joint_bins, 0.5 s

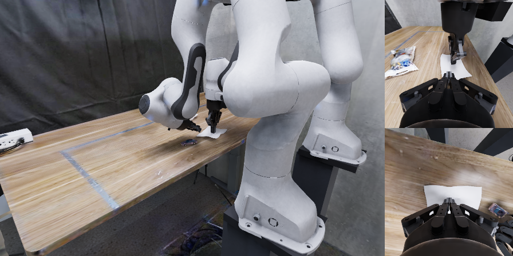R joints 20 20 1 -143 -1 163 145, 433 -76 24, 1 1 -100, -20 98 1, 1. L joints -20 28 11 -133 -89 119 112, 451 17 48, -1 -84 -54, -100 0 1, 2. Camera -213 734 466, 64 -66 -39, -72 -70 0

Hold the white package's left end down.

127 127 125 126 131 129 121 0 126 129 125 130 124 131 127 1
